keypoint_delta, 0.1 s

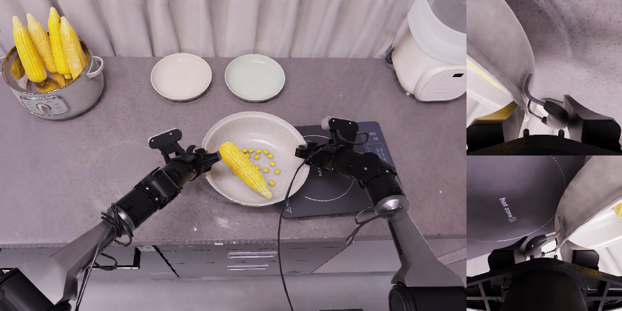R 216 724 412, -31 73 61, -94 -34 -8, 48. L -73 719 383, 22 71 66, -90 40 -14, 46. Camera 847, 2 88 48, 100 -2 0

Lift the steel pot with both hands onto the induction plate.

R542489501456476505537503512 L540476508551462525470499508
